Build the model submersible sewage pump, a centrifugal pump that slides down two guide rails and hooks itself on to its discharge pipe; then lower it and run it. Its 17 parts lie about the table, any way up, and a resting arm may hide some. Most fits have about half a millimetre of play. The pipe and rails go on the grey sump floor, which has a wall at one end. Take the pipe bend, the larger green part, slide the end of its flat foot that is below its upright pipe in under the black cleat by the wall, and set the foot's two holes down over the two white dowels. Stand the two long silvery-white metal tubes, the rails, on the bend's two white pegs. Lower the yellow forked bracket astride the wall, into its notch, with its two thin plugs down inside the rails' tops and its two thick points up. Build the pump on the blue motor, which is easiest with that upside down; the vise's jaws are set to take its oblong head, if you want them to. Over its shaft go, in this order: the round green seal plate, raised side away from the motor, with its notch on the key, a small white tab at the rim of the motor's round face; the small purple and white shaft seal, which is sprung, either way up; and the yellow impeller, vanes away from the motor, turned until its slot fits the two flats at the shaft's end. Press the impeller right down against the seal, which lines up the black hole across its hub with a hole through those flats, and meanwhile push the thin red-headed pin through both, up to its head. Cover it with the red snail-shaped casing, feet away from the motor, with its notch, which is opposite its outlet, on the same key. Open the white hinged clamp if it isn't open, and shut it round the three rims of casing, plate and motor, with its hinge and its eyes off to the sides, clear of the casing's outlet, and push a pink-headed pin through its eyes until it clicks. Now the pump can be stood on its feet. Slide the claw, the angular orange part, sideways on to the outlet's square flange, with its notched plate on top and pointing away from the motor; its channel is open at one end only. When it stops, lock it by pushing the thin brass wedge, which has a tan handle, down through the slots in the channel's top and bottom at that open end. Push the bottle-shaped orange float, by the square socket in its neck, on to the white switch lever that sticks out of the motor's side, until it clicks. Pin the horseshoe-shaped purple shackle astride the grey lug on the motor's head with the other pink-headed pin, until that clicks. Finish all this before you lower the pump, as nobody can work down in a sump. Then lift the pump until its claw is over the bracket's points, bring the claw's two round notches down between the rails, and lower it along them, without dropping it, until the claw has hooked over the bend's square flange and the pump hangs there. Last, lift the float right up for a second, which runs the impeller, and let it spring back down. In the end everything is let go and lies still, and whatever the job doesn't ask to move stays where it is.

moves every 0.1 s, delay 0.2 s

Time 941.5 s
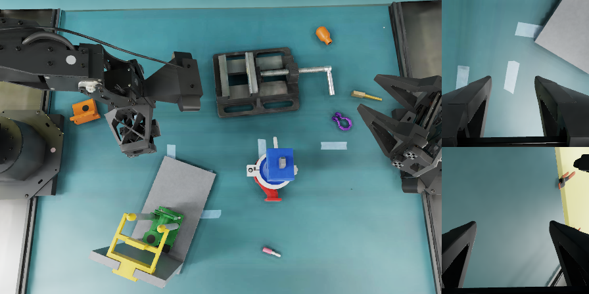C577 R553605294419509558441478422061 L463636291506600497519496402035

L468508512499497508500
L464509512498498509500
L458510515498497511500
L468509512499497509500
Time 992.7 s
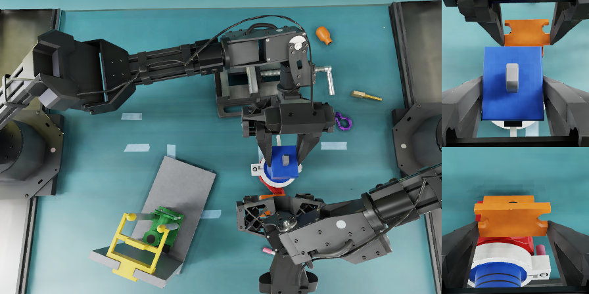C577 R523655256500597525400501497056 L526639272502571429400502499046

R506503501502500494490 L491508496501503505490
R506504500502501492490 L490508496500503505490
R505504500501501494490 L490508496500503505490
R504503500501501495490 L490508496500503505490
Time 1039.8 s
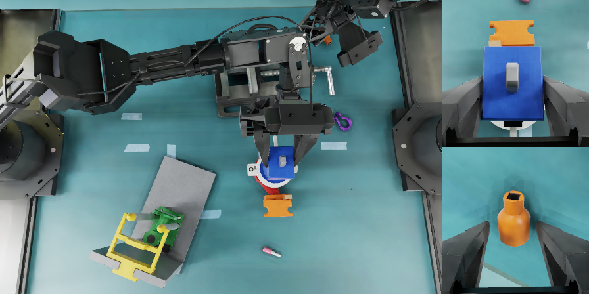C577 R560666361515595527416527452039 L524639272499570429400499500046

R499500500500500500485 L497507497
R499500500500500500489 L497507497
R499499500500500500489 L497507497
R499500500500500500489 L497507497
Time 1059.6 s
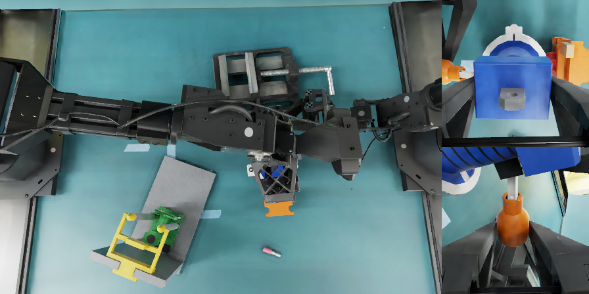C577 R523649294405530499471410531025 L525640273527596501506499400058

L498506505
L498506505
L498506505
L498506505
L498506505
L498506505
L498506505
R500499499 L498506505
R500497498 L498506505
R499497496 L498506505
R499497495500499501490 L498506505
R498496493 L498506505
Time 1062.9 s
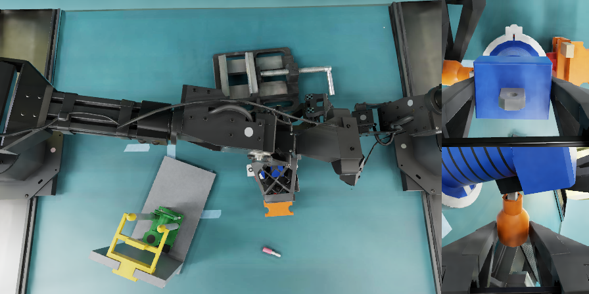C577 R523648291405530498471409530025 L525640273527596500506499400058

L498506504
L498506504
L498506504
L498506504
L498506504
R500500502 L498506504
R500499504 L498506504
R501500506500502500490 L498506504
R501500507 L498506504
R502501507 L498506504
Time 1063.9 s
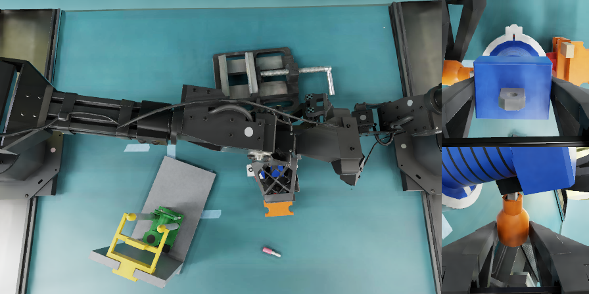C577 R523648291405530498471409531025 L525640273527596500506499400058

R503503508501503499490 L498506505
R502503508 L498506505
R501504507 L498506505
R501504506 L498506504
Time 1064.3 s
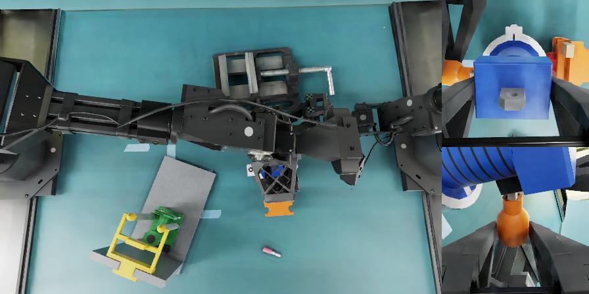C577 R523648291405530498471409531025 L525640273527596500506499400058

R500504506 L499506504
R499502506 L498506504
R499501507 L498506504
R499500508 L498506504
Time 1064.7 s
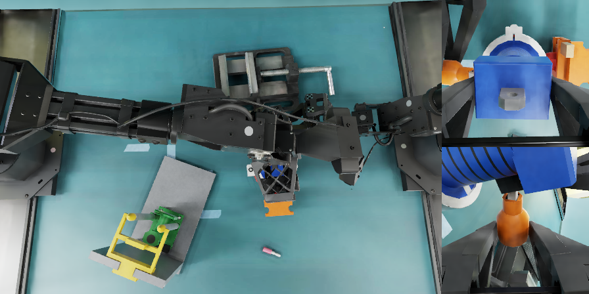C577 R522649291404530499472409531025 L525640273527596500506498400058

R501500508 L498506504
R501500507 L498506504
R501500507 L498506504
R501501507 L498506504
R501502507 L498506504
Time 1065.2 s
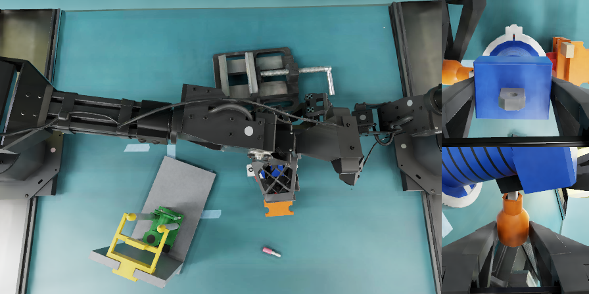C577 R523649291405530499471410531025 L525640273527596500506498400058

R501502507 L498506504
R501502507 L498506504
R501502507 L498506504
R501502506 L498506504
R501502507 L498506504
R501502506 L498506504
R501502505 L498506504
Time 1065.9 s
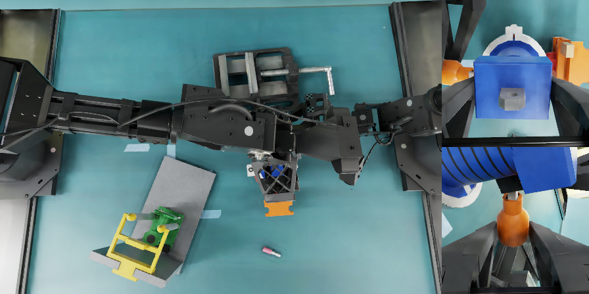C577 R523649292405530499471409531025 L525640273527596500506498400058

R501502504 L498506504
R501501504 L498506504
R500500503 L498506504
L498506504
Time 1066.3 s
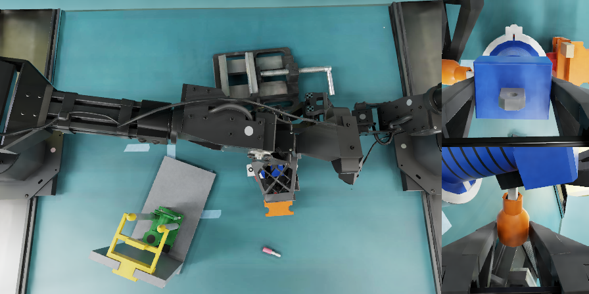C577 R523649292405530500471409531025 L525640273527596500506498400058

L498506504
L498506504
L498506504
R500498499 L498506504
R500497497500499500490 L498506504
R499495495 L498506504
R498495493501498501490 L498506504
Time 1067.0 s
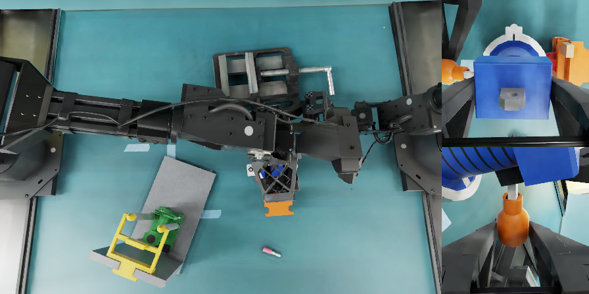C577 R523649293405531500471410531025 L525640273527596500506499400058

R498496491 L498506503
R497497489500497502490 L498506503
R498497488500497502490 L498506503
R499498487500497502490 L498506503
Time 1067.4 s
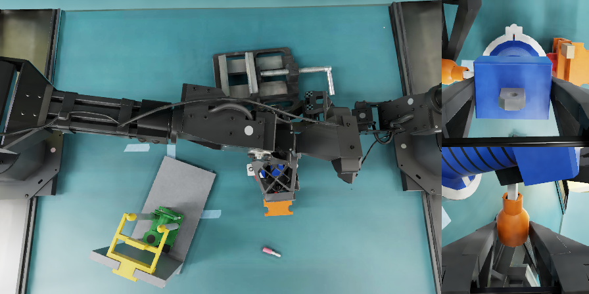C577 R523649293405532501470410531025 L525640273527596500506499400058

R500498487500497501490 L498506503
R500497487500497501490 L498506503
R501497487500496501490 L498506503
R501496487500495501490 L498506503
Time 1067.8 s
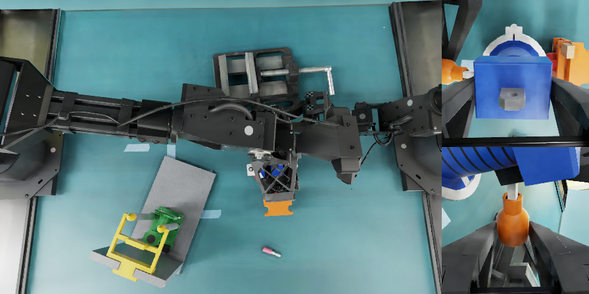C577 R523649293405531503471409531025 L525640273527596500506499400058

R500495488500495501490 L498506503
R499494489500496501490 L498506503
R499494488500496502490 L498506503
R499495489500496502490 L498506503
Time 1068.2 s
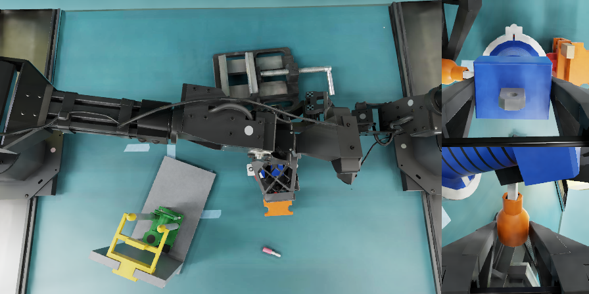C577 R523649293405532502471410531025 L525640273527596500506499400058

R498495488500496502490 L498506503
R499496488500496502490 L498506503
R499496488500496502490 L498506503
R499496488500496502490 L498506503
R499496488500496502490 L498506503
R499497488500496502490 L498506503
R499496488500496502490 L498506503
R499498490500497501490 L498506503
R499498493 L498506503
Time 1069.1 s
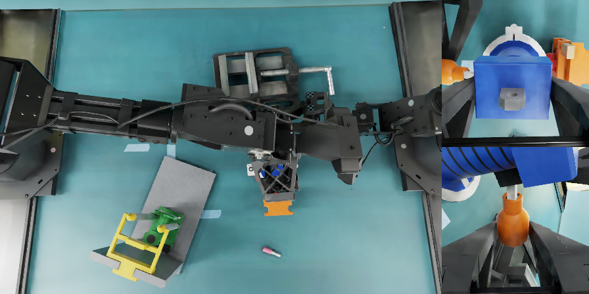C577 R523649293405531502471409530025 L525640273527596500506499400058

R500499496 L498506503
R500499496 L499505503
R499499496 L499505503
R499499496 L498506503
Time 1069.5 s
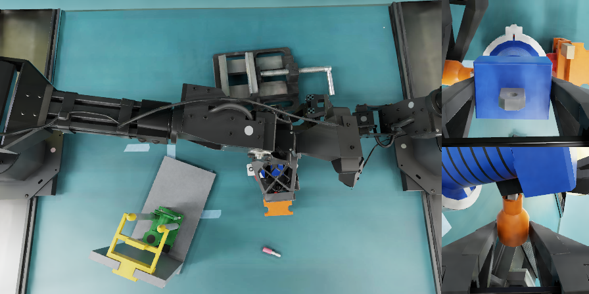C577 R523648291405530501471409530025 L525640273527596500506499400058

R499499497 L498506503
R500499497 L499505503
R500499497 L499505503
R499499497 L498506503
R499499497 L498506503
R500500498 L499505503
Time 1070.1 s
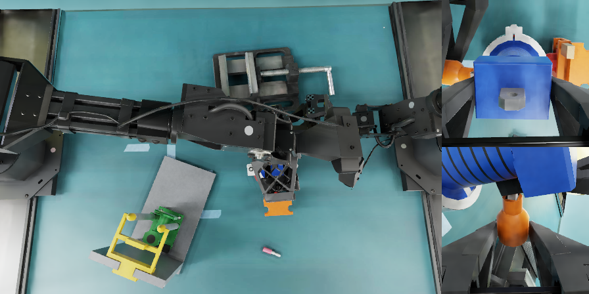C577 R523648291405531501471409530025 L525640273527596500506499400058

R500499498 L499505503
R500499498 L498506503
R500500498 L498506504
L499505504
L499505504
L499506505
L499506505
R500499502 L498506505
R500499504500501500490 L498506505
R500500506 L499506506
R501501508500503499490 L499506506
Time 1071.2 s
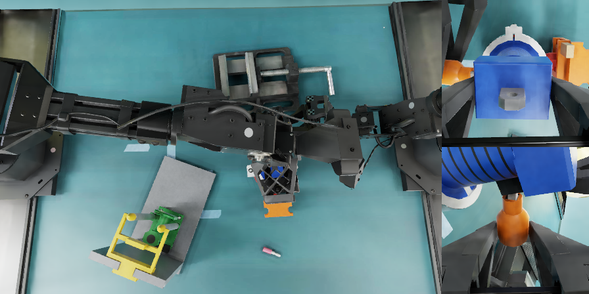C577 R523648291405531500471409530025 L525640273527596500505499400058

R502502509500503499490 L499506506
R503503511499504499490 L499506506
R502504510499504499490 L499506506
R501505509500504499490 L499506506
R500505510500504499490 L499506506
R500505510499504499490 L499506506
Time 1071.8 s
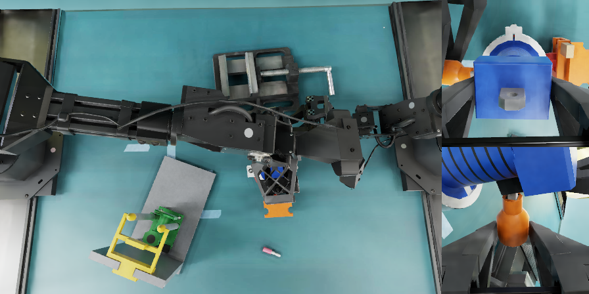C577 R523648291405530499471409529025 L525640272527596500505499400058

R499503510499503499490 L499506506
R499503510499503499490 L499506506
R500502510499503498490 L499506506
R501501511499504499490 L499506506
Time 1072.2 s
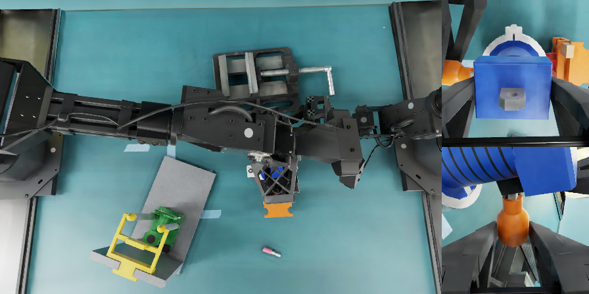C577 R523648291405530500471409529025 L525640272527596500505499400058

R501501511499504499490 L499506506
R501501511499504499490 L499506506
R501502511499504499490 L499506506
R501503510499504499490 L499506506
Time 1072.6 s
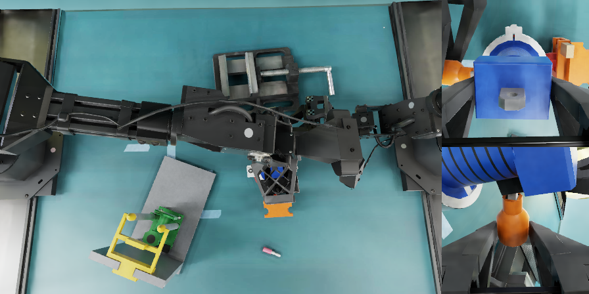C577 R523648291405531499471409529025 L525640272527596500505498400058

R501503510499504499490 L499506506
R501503510499504499490 L499506506
R501503510499504499490 L499506506
R501503510499504499490 L499506506
R501503510499504499490 L499506506
R501503509499503499490 L499506506
R501502509499503500490 L499506506
R500502507 L499506506
R501502506 L499506506
R501502506 L499506506
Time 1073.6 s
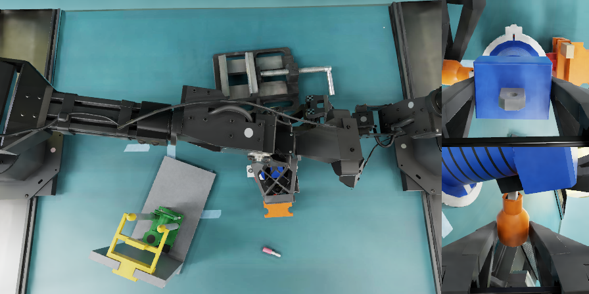C577 R523648291405531500471409530025 L525640272527596500505499400058

R501502504 L499506506
R500501502 L499506506
R500500502 L499506506
R500500502 L499506506
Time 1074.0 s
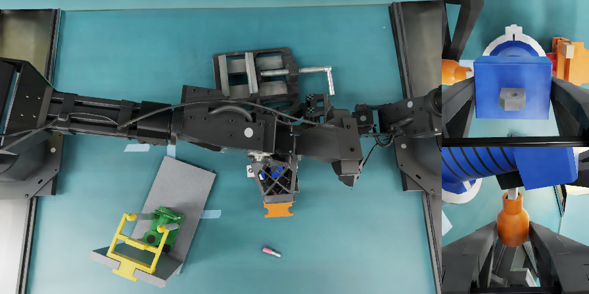C577 R523649292405530501471409531025 L525640273527596500505498400058

L499506506
L499506506
R500498500 L499506506
R500497498501499500490 L499506506
R500497496 L499506506
R499496494 L499506506
R498497492500498501490 L499506505
R497497489501497502490 L499506505
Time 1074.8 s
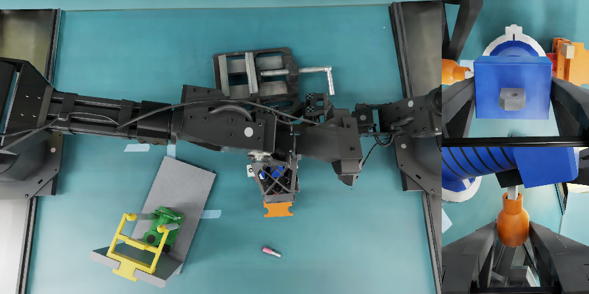C577 R523649292405531502471410531025 L525640273527596500506499400058

R498498489501497502490 L499506505
R499498488501496502490 L499506505
R500498488501496501490 L499506505
R500498488501496501490 L499506505
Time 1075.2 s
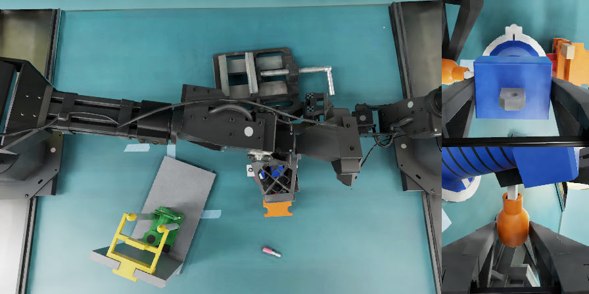C577 R523649293405531503471409531025 L525640273527596500506498400058

R501497488501496501490 L499506505
R501496488501496501490 L499506504
R501495489501496501490 L499506505
R500494489501496501490 L499506505
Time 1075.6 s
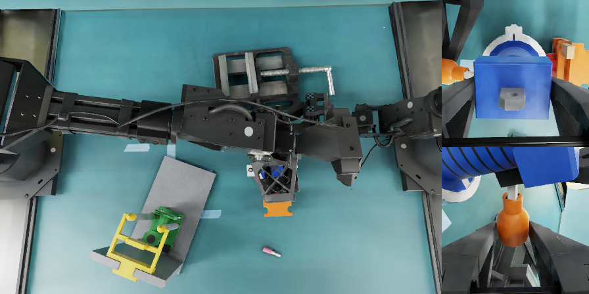C577 R523649293405531503472409531025 L525640273527596500506498400058

R499494489501496501490 L499506505
R499494489501496502490 L499506505
R499496488501496502490 L499506505
R499497488501496502490 L499506505
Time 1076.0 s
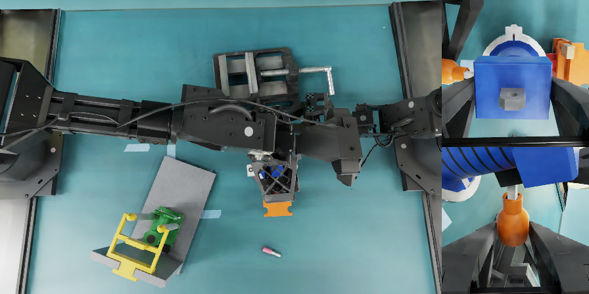C577 R523649293405532503471410531025 L525640273527596500506499400058

R499497488500496502490 L499506505
R499497488500495501490 L499506505
R499497488501495501490 L498506505
R499497488501496501490 L498506505
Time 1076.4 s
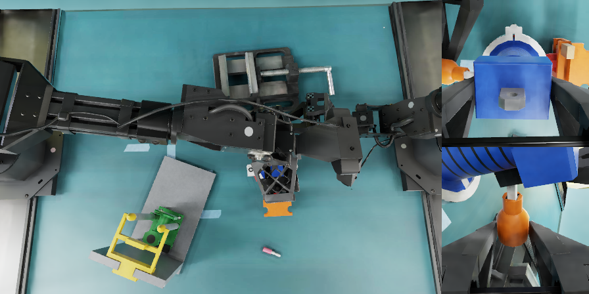C577 R523649293405531503471409531025 L525640273527596500506499400058

R499496488501496501490 L499506505
R499496489501496501490 L499506505
R499497489501496501490 L499506505
R499497490501496501490 L498506505
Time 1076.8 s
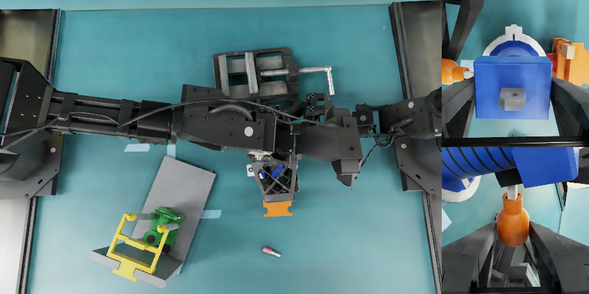C577 R523649293405531503471410531025 L525640273527596500505499400058

R500498491500497501490 L499506505
R499499494 L499506505
R500499498 L499506505
R500500498 L499506505
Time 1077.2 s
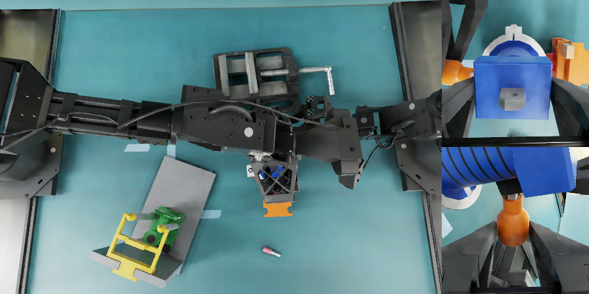C577 R523648291405531501471409530025 L525640273527596500505499400058

L499506505
L499506505
L499506506
L499506507
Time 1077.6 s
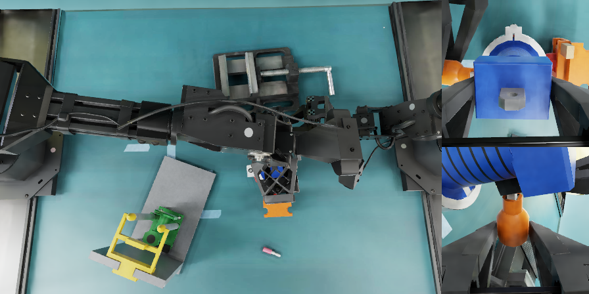C577 R523648291405530501471409530025 L525640272527596500505498400058

L499506507
L499506508
R500500502 L499506508
R500499504500501500490 L499506507
R501500506 L499506508
R501501508500502499490 L499506508
R502502509 L499506508
R503503510500503499490 L499506508
R502504509500504499490 L499506508
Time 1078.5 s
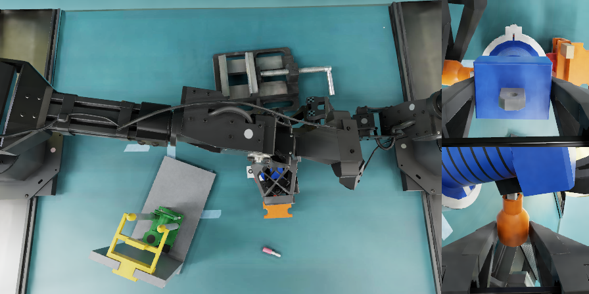C577 R523648290405530500471409530025 L525640272527596500505498400058

R501505509500504499490 L499506508
R500504509500503499490 L499506508
R500504510500503499490 L499506508
R499503509500503498490 L499506508
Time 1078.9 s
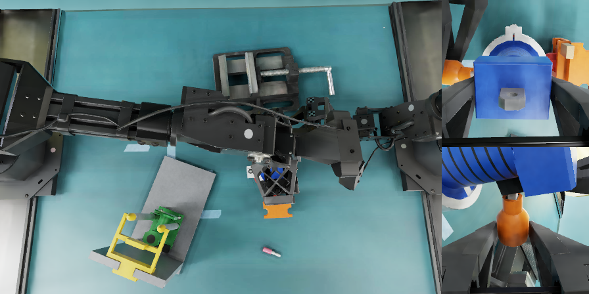C577 R523648290404530501472409530025 L525640272527596500505498400058

R499502510500503498490 L499506508
R500501510500503498490 L499506508
R500500510500503499490 L499506508
R500500510500503499490 L499505508
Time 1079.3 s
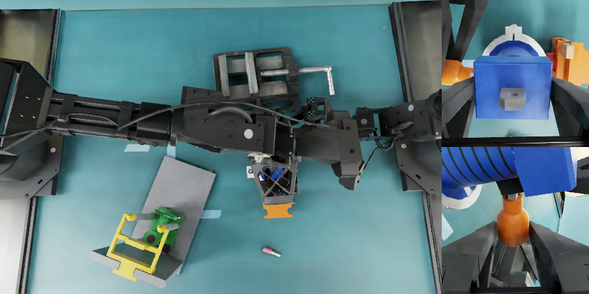C577 R523648290405530501472409530025 L525640272527596500505498400058

R501500510500503499490 L500505508
R501501510500503499490 L500505508
R501502510500503499490 L499506508
R501502510500503499490 L499506508
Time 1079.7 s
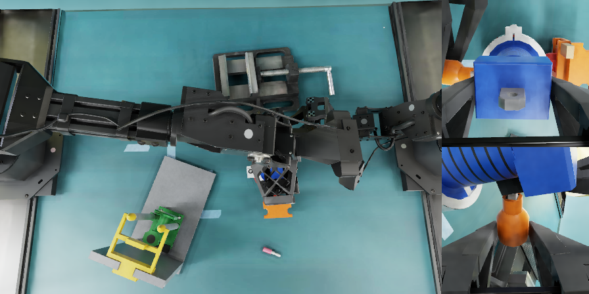C577 R523648290405530501471409530025 L525640272527596500505498400058

R501502510500503499490 L499506508
R501502510500503499490 L499505508
R501502510500503499490 L500505508
R501502509500503499490 L499506508
R501502509499503499490 L499506508
R501502508 L499506508
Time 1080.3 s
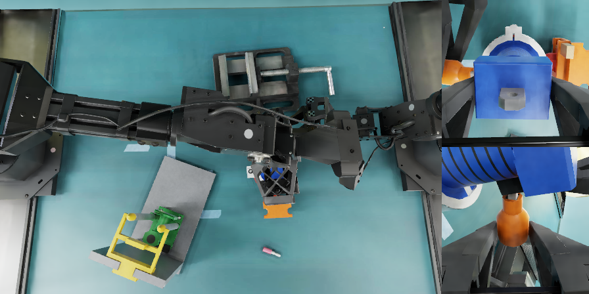C577 R523648290405530500471409530025 L525640272527596500505498400058

R500502507 L499505508
R501502507 L500505508
R501501506 L499506508
R500501505 L499506507
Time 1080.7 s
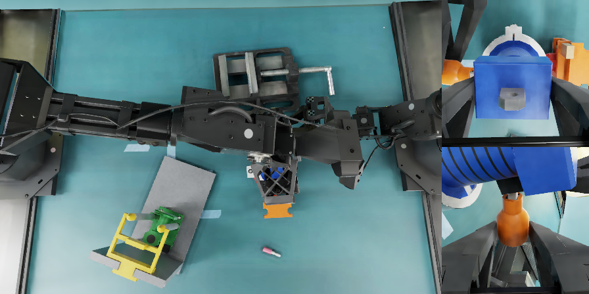C577 R523648291405530500471409530025 L525640272527596500505498400058

R500501504 L499506507
R500501504 L499505506
R500501502 L499506505
L499506505
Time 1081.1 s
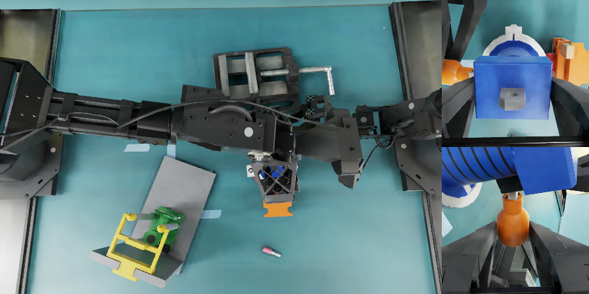C577 R523648291405531501471409531025 L525640273527596500506498400058

L499506504
L499506504
L499506504
L499506504
L499506504
L499506504
L499506504
R500498499 L499506504
R499497498 L499506504
R499497497501499501490 L499506504
R499497495 L499506504
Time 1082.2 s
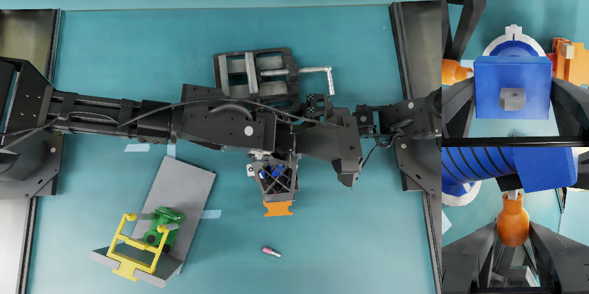C577 R523649292405531502471409531025 L525640273527596500506498400058

R498497494 L499506504
R497498492 L499506504
R498499492 L499506504
R499499492501497501490 L499506504
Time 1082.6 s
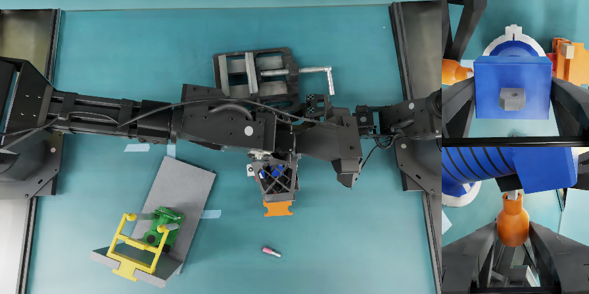C577 R523649292405531503471409531025 L525640273527596500506498400058

R500499492501497501490 L499506504
R501499492501497500490 L499506504
R501498493501497500490 L499506504
R502497493501497500490 L499506504
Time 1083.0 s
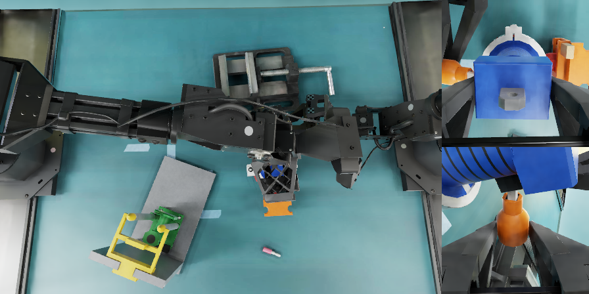C577 R523649292405531504472409532025 L525640273527596500506498400058

R501496493501496501490 L499506504
R499495493501496501490 L499506504
R499495492501497501490 L499506504
R499496493501497501490 L499506504
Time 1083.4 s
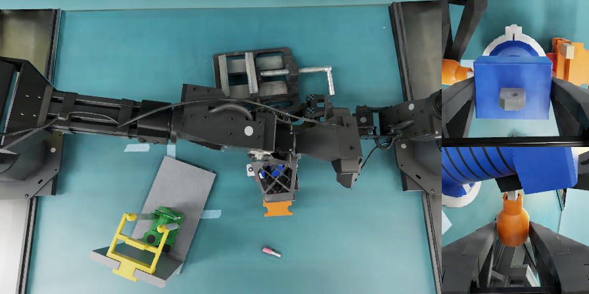C577 R523649292405531504472409532025 L525640273527596500506499400058

R500497492500497501490 L499506504
R500498492500497501490 L499506504
R499498492501497501490 L499506504
R499497492501497501490 L499506504
R500497492500497501490 L499506504
R500498492500497501490 L499506504
R500498492501497501490 L499506504
R499498493501497501490 L499506504
R499498493501497501490 L499506504
R499498494 L499506504
R500499496 L499506504
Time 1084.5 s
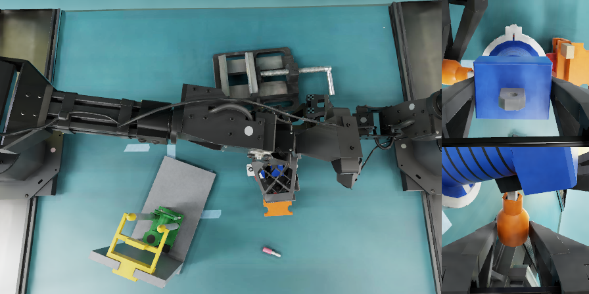C577 R523649292405531503472409531025 L525640273527596500506499400058

R500499497 L499506504
R500499497 L499506504
R500499497 L499506504
R500499497 L499506504
R500499498 L499506504
R499499498 L499506504
R500500498 L499506504
R500500498 L499506504
R500500498 L499506504
R500499498 L499506504
L499506504
R499499498 L499506504
L499506504
L499506504
R500500501 L499506504
R500499504500501500490 L499506504
R501500507 L499506505
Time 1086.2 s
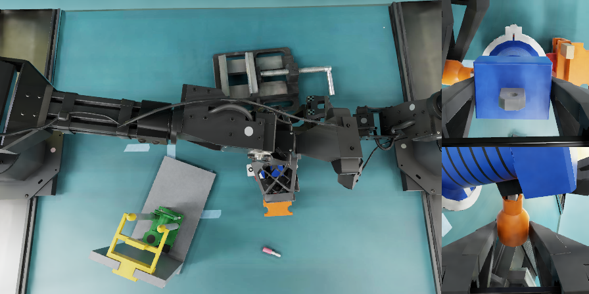C577 R523648291405531502471409530025 L525640273527596500506499400058

R501501509500503499490 L499506506
R501502510500504500490 L499506506
R503504511499504499490 L499506506
R502504510499504499490 L499506506
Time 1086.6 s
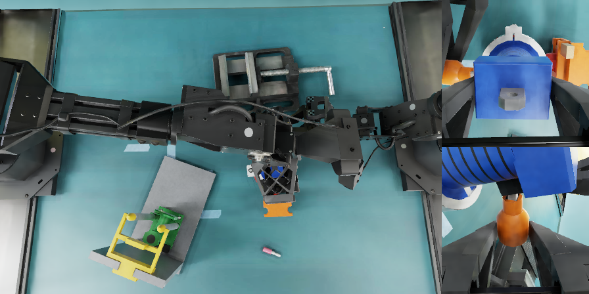C577 R523648291405531502471409530025 L525640273527596500505499400058

R501505510499504499490 L499506506
R500504510499504500490 L499506506
R499504510499504499490 L499506506
R499504510499504499490 L499506506
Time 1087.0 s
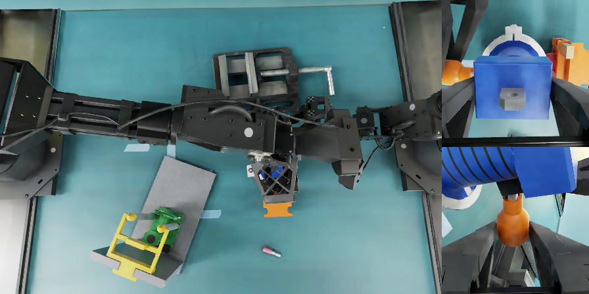C577 R523648291405531502471409529025 L525640273527596500505499400058

R499503511499504499490 L499506506
R499502511499504499490 L499506506
R500501511499504499490 L499506506
R500501511500504499490 L499506506
R500501511500504499490 L499506506
R500502511499504499490 L499506506
